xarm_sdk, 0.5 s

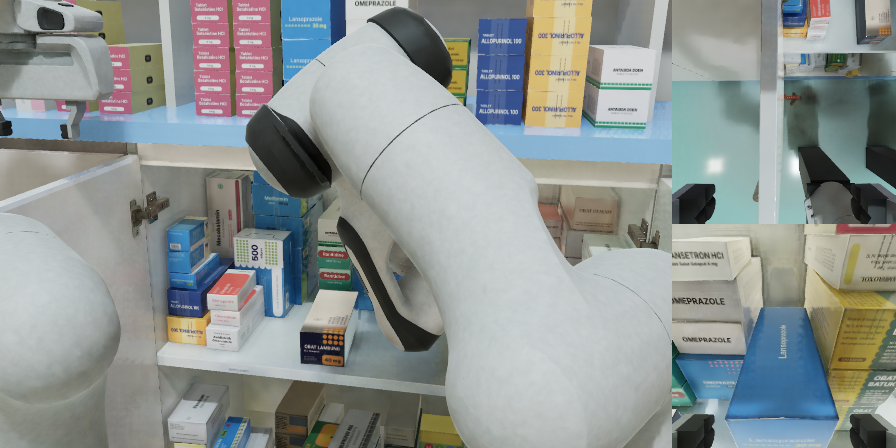R 673 -46 138, 82 0 -57, 0 -100 0, 76. L 266 386 436, -1 0 -100, 0 -100 0, 78. Camera -450 -141 563, 93 20 -29, 21 -98 0
right.set_servo_cartesian([672.5, -46.0, 137.5, 179.5, -55.2, 0.4])
right.set_gripper_position(833)
left.set_servo_cartesian([266.0, 385.7, 436.2, -179.9, 0.4, 0.1])
left.set_gripper_position(850)

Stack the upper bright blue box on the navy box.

right.set_servo_cartesian([704.0, -45.7, 126.0, 179.6, -55.8, 0.3])
right.set_gripper_position(843)
left.set_servo_cartesian([266.0, 385.8, 436.2, -179.9, 0.5, 0.1])
